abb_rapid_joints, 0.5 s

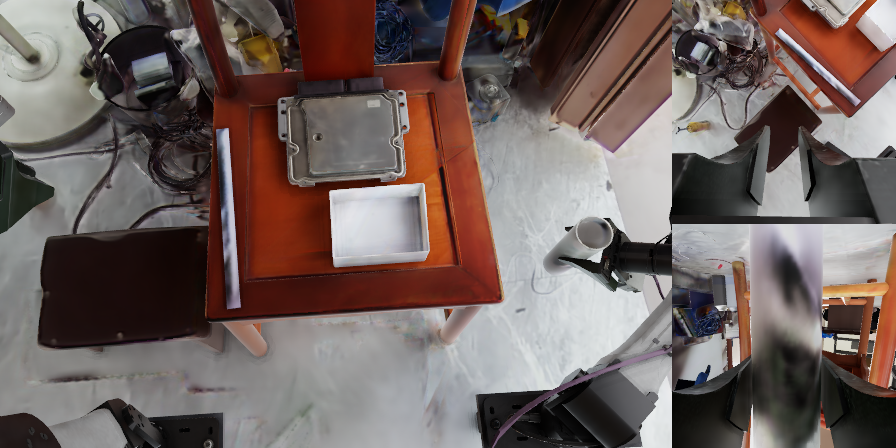R joints -50 181 112 -49 -43 51, 309 -445 186, 31 69 -65, -92 40 -2, 58. L joints 31 83 89 -79 48 68, 289 330 689, 55 -54 -64, -70 -71 -1, 30. Camera 13 3 1274, 32 0 -95, -7 -100 -2
T_ROB_R: MoveAbsJ [-50.5,180.9,111.7,-48.7,-43.1,51.0], vmax, fine, tool0;
T_ROB_R: g_MoveTo 58.5;
T_ROB_L: MoveAbsJ [30.8,82.6,89.0,-79.0,48.1,67.7], vmax, fine, tool0;
T_ROB_L: g_MoveTo 29.5;

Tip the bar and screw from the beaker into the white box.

T_ROB_R: MoveAbsJ [-42.4,159.4,97.1,-50.5,-36.6,34.0], vmax, fine, tool0;
T_ROB_R: g_MoveTo 17.6;
T_ROB_L: MoveAbsJ [30.9,82.6,88.7,-79.0,48.1,67.7], vmax, fine, tool0;
T_ROB_L: g_MoveTo 30.5;
